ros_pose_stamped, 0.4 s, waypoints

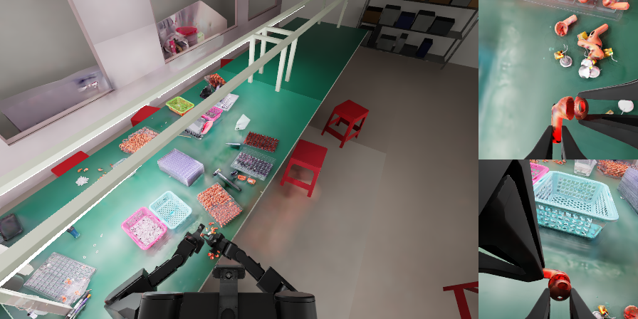R 386 150 66, 50 85 -18, 86 -47 20, 13. L 377 184 73, 60 -14 -78, -46 -86 -20, 6. Camera -76 -22 1215, 66 -1 -75, 1 -100 1
right_pose: {position: {x: 0.3858, y: 0.1502, z: 0.0657}, orientation: {x: -0.626, y: -0.445, z: -0.586, w: 0.259}}
right_gripper: {position: 0.0134}
left_pose: {position: {x: 0.3765, y: 0.1845, z: 0.0731}, orientation: {x: -0.908, y: 0.261, z: -0.328, w: 0.016}}
left_gripper: {position: 0.0057}

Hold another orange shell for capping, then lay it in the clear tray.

right_pose: {position: {x: 0.3898, y: 0.1562, z: 0.0637}, orientation: {x: -0.623, y: -0.445, z: -0.588, w: 0.259}}
right_gripper: {position: 0.0091}
left_pose: {position: {x: 0.3765, y: 0.1843, z: 0.0731}, orientation: {x: -0.908, y: 0.261, z: -0.327, w: 0.014}}
left_gripper: {position: 0.0003}
